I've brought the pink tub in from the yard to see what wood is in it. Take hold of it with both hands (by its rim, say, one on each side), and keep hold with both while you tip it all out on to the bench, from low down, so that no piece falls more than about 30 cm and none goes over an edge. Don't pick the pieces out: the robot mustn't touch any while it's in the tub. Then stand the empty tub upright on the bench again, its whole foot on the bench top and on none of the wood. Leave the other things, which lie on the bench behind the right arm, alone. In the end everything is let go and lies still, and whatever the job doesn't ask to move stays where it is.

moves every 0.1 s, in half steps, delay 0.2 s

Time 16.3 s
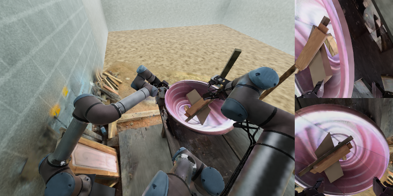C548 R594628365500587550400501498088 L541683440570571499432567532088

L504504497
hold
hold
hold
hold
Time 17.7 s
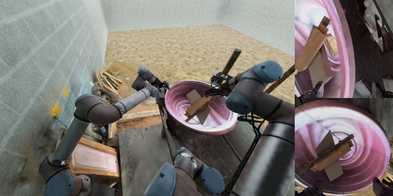C548 R598626371496588548400499494088 L542684439570571499432567531088

R640484657486470516500
R654504672487468518500
R668528684489466522500
R632530646493474517500
R638552649493474517500
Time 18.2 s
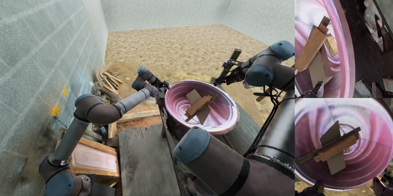C548 R616622391483590541402491480088 L542684439570571499432567531088

R645576652493474519500
R657604664493472521500
R625592630495478517500
R628614632497476519500
R627636630497476521500
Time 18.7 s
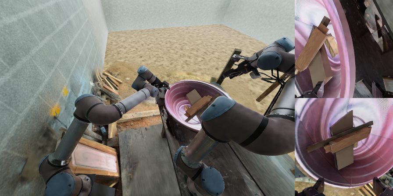C548 R638630415469589533408480467088 L542684440570571499432567531088

R632662633499474522500
R603634603499480518500
R598648596501482518500
R590656587501482518500
R586668584501482518500
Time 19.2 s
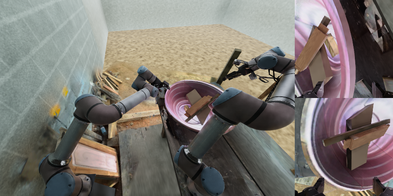C548 R656650434456586527415471456088 L542684440570571499432567531088

R578670575501484518500
R566660563500486516500
R552636549502488514500
R535602533502492510500
R523566521501494506500
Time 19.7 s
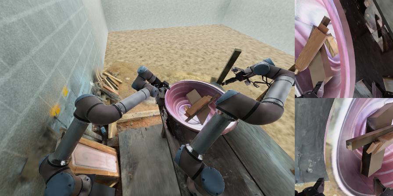C548 R668673446446581523422463449088 L542684440570571499432567531088

R514538512
R507520507
R505510503
R502506502
hold
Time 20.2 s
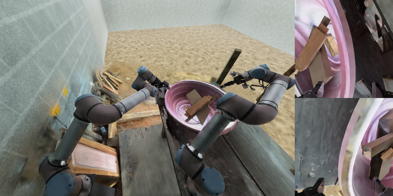C548 R672683450443579522425461446088 L542684440570571499432567531088

hold
hold
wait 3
R494506501499500504492 L506508501500500500492
R490512502497500507492 L514514500500500500492
R486518502495500507492 L520520499500500500492
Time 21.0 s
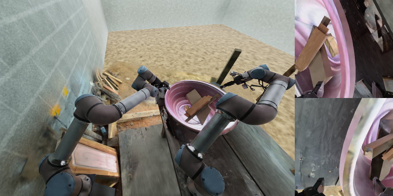C548 R672684450443579522425461446088 L542684440570571499432567531088

R484522502495500509490 L524526498
R482522503493500507500 L526526498500500500495
R481522505495500507500 L524524498
R483520505495500507500 L522522499
R484518504495500507500 L520520499
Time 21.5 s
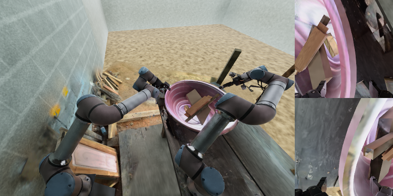C548 R670686450440577520427457447079 L545686439570571499432567531079

R486518504495500507500 L518518497
R488514504 L514516498
R488512504498500502486 L514514498500500500485
R488510504498500502486 L512514498500500500485
R488510504500500500486 L512512500500500500485
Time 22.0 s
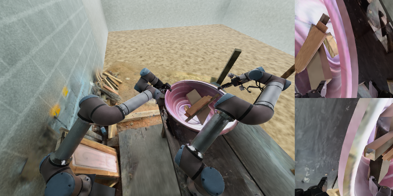C548 R669689450438576518428453448078 L548689439570571499432567531079

R488510504 L512512500
R488508502 L510512500500500500492
R490504502 L510512500
R490504502 L508510499
R490502504 L508510499
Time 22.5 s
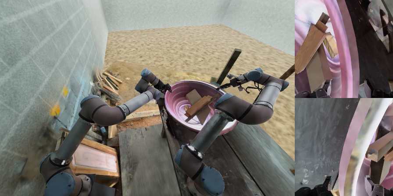C548 R667691451437576518428453449064 L549690439570571499432567531064

R492502503 L508510499
R492502503 L508510499
R492502503 L508510499
R492502503 L508510501
R492502503 L508508501
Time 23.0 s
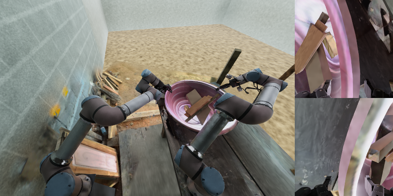C548 R666692451437576518428453449064 L550691439570571499433567531064

R490502504 L508508501
R490502502 L508508499
R492500501 L506508499
R492500501500500500460 L506508499500500500460
R494498501500500500460 L506508499500500500460
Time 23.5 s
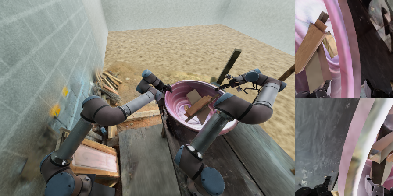C548 R666693451437576518428453449064 L551692439570571499433567531064

R494498503500500500460 L504506499500500500460
R496496503 L504506499
R496496503500500500460 L502504500500500500460
R496496501500500500464 L502502500500500500462
R496496503500498500464 L499502496500500498466
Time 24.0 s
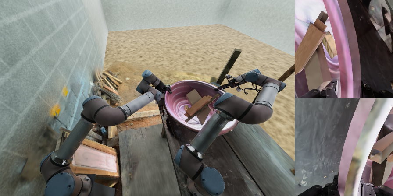C548 R665694451437576518428453449036 L551693439570571499432567531037

R496498503500498500464 L499500496500500500466
R496498503 L499500496500500500466
hold
hold
hold
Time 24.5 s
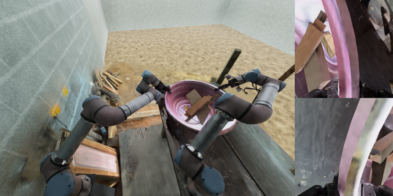C548 R665693451437576518429453449036 L551693439570571499432567531034

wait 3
R502488498 L503490495
R503476495 L503478493
R505466493502502500490 L505466491
R507458491 L506456489502502500490
R508454489 L506448489
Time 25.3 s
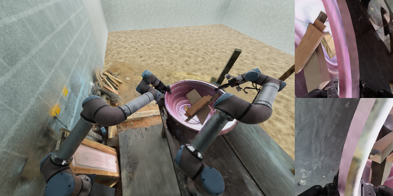C548 R665692451437576518429453448036 L551693439570572499432566531035

R510446488504502499490 L509442491506502497490
R512444488 L511442490506500499490
R514446488506502501490 L513442490506500499490
R515444490506502501490 L513440490506500499490
R515444490506502501490 L513442490506500499490
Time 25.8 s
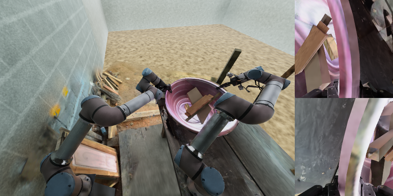C548 R666687450437575518429453448035 L551687438570572500432566532035

R519446489508502501490 L517442489508500499490
R520446487510502500490 L519444489510500498490
R524448486512502500490 L521446491512502500490
R524448484512502500490 L523446490512502500490
R526450484512502500490 L523448490512502500490
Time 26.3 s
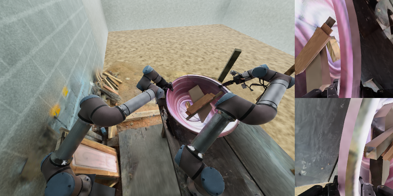C548 R667680449437574521429455446036 L553680436569572502432565534036

R528452486514502500490 L525450492514502500490
R530454485514504500490 L527450492516502500490
R532454485516504502490 L529450493516502500490
R534456485518504501490 L532452495518502499490
R534458485518504501490 L532452495518502499490
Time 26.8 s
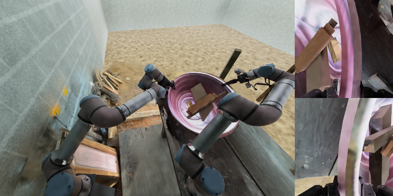C548 R671673447436573526429458444036 L556674435569572506432562539036

R534458485518504501490 L532452495518502499490
R534458485518504501490 L532452495518502499490
R536458484518504501490 L532454495518502499490
R536458484518504501490 L534454495520502499490
R536458482518504501490 L534454495520504499490
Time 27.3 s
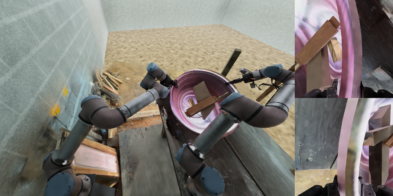C548 R675668445436569533428463441036 L561669435569572512432558545036

R536460482518504501490 L534454495520504499490
R535460480518506501490 L534454495520504499490
R537460480520506501490 L534454495520504499490
R537460480520506501490 L534454495520502499490
R537460480520506501490 L534454495520502499490
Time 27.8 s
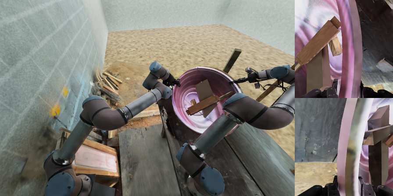C548 R680662443436565541428468439036 L565664434569571517433553552036

R537462478520504501490 L535456493520502499490
R537462478520504501490 L535458493520504499490
R537462476520504501490 L535458493520504499490
R537464476520506501490 L534458495520504499490
R537464476518506501490 L534460495520504499490
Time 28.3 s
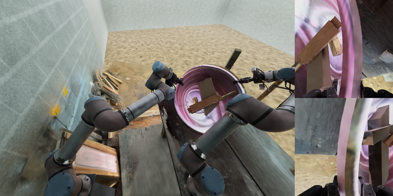C548 R685657440437560548427474437036 L570659433568569523433547558036

R536466474518506501490 L536462494520504499490
R538466474520506501490 L536462494520504499490
R538466474520506501490 L536464494522504499490
R538466474520506501490 L535464493522504499490
R536466474518506499490 L533466493520504499490
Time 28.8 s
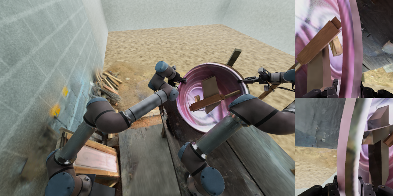C548 R690653437437555555426480436036 L575654433569567528434541563036

R536468472518506499490 L533466493520504499490
R536466472520506499490 L533466491520504499490
R536466470520506499490 L533464491520504499490
R536466470520506499490 L533464491520504499490
R534468470520506501490 L531466491520504499490
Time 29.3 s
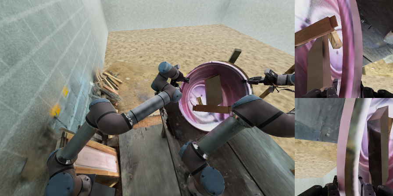C548 R695648434439549562424486436036 L580650432569564534436534569036

R532468471520506501490 L529466489520504497490
R530468469520506501490 L529466489520504497490
R529466467520506501490 L528466488522504497490
R529464467520506499490 L528464486522504497490
R529464465520506499490 L528464486522504497490
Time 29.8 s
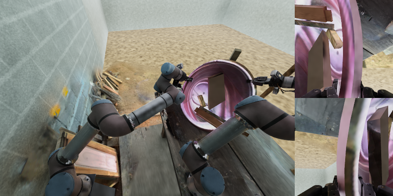C548 R699644430440543568423493436036 L584646430570560538437527573037

R529464465522506499490 L528466484522504499490
R527464465522504499490 L527464480522504499490
R527464465522504499490 L525464480522504499490
R527462465522504499490 L525462478522504499490
R525464468520504499490 L525462478520502497490
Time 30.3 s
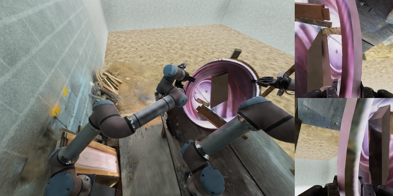C548 R703640425442535573422500438036 L588642428571555543439519577036

R525466466520504501490 L523462476520502497490
R523468466520504501490 L522464474520502497490
R523468464520504501490 L520462475520504497490
R522468462520506499490 L520462473522504499490
R520468462520506499490 L520462473522504499490
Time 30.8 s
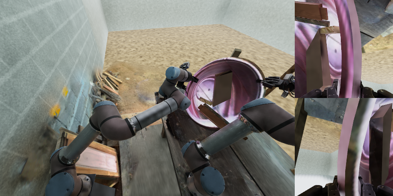C548 R706635420443527577421507439036 L591637426572550548440511579036

R520470460520506499490 L518464471522504499490
R518472459520506499490 L515464469520504497490
R516472457520504499490 L513464468520504497490
R513474455518504499490 L513466468520504497490
R511474456518504499490 L511466468518504497490
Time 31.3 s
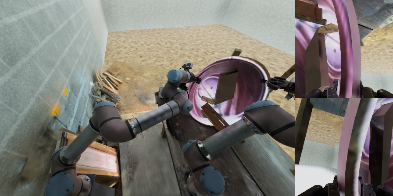C548 R709631415444519581420514441036 L594633422573544552441503581036

R511476454516506500490 L511468468518504497490
R511478454516506500490 L511470466518504497490
R511480452516506500490 L509470466518504497490
R511480452516506500490 L511472464516506498490
R511482454516506500490 L511474466516506498490
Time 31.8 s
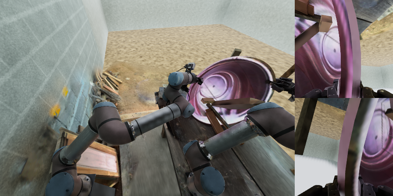C548 R710627409446512583419520445036 L595630418574539554442495582035

R511482454514504500490 L509474466516506496490
R509484452514504500490 L509474466516504496490
R509484452514504500490 L509476464516504496490
R508484450514504500490 L509476464516504498490
R508484450514506500490 L509476464516504498490
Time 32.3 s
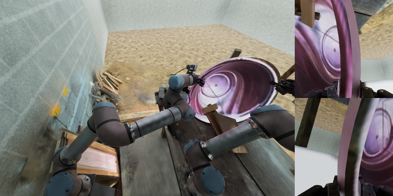C548 R711624402448506585418525448036 L596627414576534556444489582035

R508484450514506500490 L509476464516504498490
R508486450514504500490 L509478464516504498490
R508486448514504500490 L508478462516504498490
R508486448514504500490 L508478462516504496490
R506486448514504500490 L506478463514504496490
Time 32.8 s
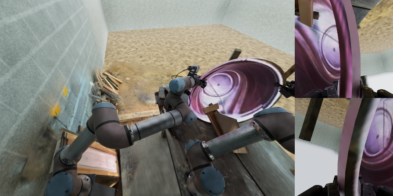C548 R712621395450499586417529452036 L597624409577529557446483582035

R506486448516504498490 L506478461516504496490
R504486449516504500490 L506478461516504496490
R504486449516504500490 L506478459516504498490
R504486449516504500490 L506478459518504497490
R505488451516502500490 L504478459516504498490
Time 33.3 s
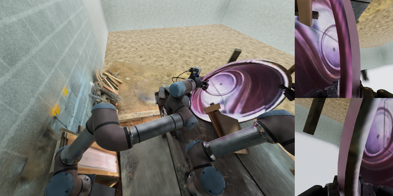C548 R712619388451493587417534456036 L598622404578523557447478582035

R505488451516502500490 L503480457516504498490
R505488451516502500490 L503482457516502498490
R504490449516502500490 L505482455516502496490
R504490449514502500490 L505482455516502496490
R504490449514502500490 L505482455516502496490
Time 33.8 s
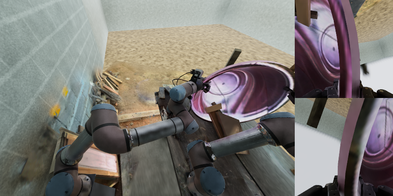C548 R713617381452486587417539460036 L599620399580518558448471580035

R504490449514502498490 L503482453516502496490
R504488447516502498490 L503482453517502495490
R504488447516502498490 L503482453517502495490
R504488445518502497490 L503480453518502497490
R502488447518502499490 L503482453518502497490
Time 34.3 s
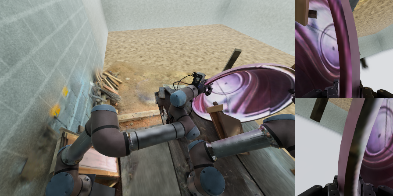C548 R713616374452480586417542464036 L599618393580512559448466578035

R502490447520502499490 L501482453520502497490
R500490447522502499490 L501482453522502497490
R500490447522502499490 L499482454523502494490
R500488447524502498490 L499482454525502494490
R498490450524502496490 L499484456523502494490
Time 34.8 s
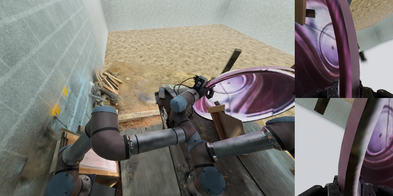C548 R713614367453473584418547469036 L599616386581505559448459575035

R493490455532502495490 L494484462533502493490
R488490459542502494490 L489488469541504492490
R482492476547502493490 L482490489547504491490
R476492492551502492490 L478492503551504490490
R478496503545502493490 L478494514545502491490
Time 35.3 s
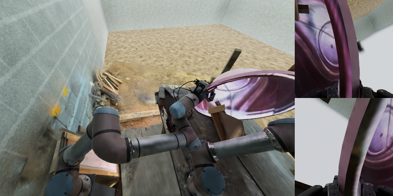C548 R712612360452462579419554477036 L599614381581493558447450568035

R480498515538502494490 L479496523538502494490
R483498521530502497490 L482498529530502495490
R484500525524502498490 L483498531524502496490
R486500526520502499490 L485498533522502497490
R488500524518500499490 L486498530517500495490
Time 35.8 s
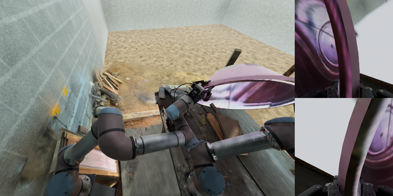C548 R708611361451447569421561490036 L595613383581478554446438557034

R488500524516500498490 L488500528517500495490
R489500520514500498490 L490500526514500496490
R491500518512500498490 L490500524512500496490
R493500517508500499490 L492500524508500499490
R494500515506500499490 L493500521506500499490
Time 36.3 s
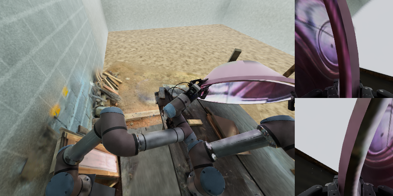C548 R706611366451442565422562496036 L593613388581471551445434551034

R496500515 L495498519
R496500513 L495500517
R498500512 L496500515
R498500510502500502490 L496500515502500500490
R500500510 L498500512
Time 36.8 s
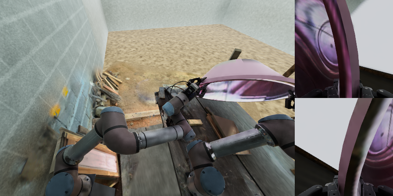C548 R705611368450440563422563498036 L592613391581469550444433549034

R499500508 L498500512
R499500506 L498500510502502500490
R499500506502500502490 L498500510
R499500506 L497500509
R501500506 L499500508
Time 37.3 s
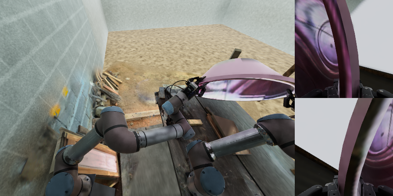C548 R705611370450440562422563499036 L592613393581469550444433549034

R501500504 L499500508502500500490
R501500504 L499500508
R501500504502500500490 L499500508
R501500504 L499500508
R499500504 L497502509
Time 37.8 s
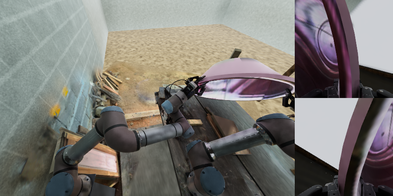C548 R704611372450439562422563499036 L591612394581469549444432548034

R499500504 L497502509
L497500507502500500490
L499500504
hold
hold
